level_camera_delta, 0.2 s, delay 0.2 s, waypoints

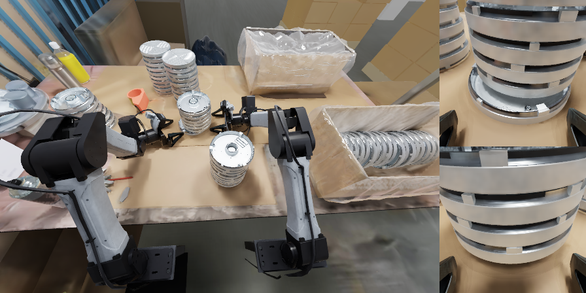R -15 522 477, -98 19 4, 4 2 100, 98. L -191 519 432, 77 21 61, 63 -3 -78, 97. Camera 548, 2 84 54, 100 -3 0

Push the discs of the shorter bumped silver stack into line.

R498496500502501499501 L508498498502500503501
